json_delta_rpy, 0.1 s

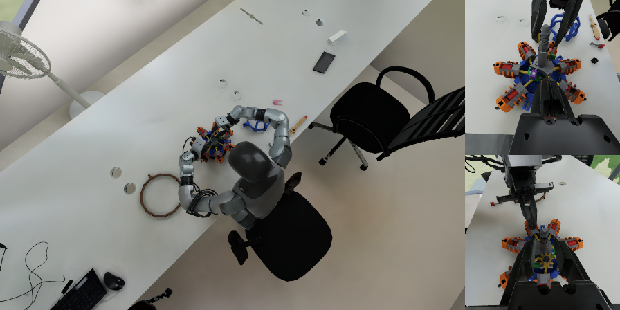R 324 -41 149, 15 86 -50, 98 -18 -1, 27. L 308 20 118, 9 -81 -57, -99 -15 6, 0. Camera -76 196 1235, 23 -20 -95, -68 -74 -1

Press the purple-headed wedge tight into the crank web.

{"right": {"grip": 0.34}, "left": {"position": {"x": 6.8, "y": 1.3, "z": -4.7}, "rotation": {"roll": 0.7, "pitch": -0.4, "yaw": -2.4}}}
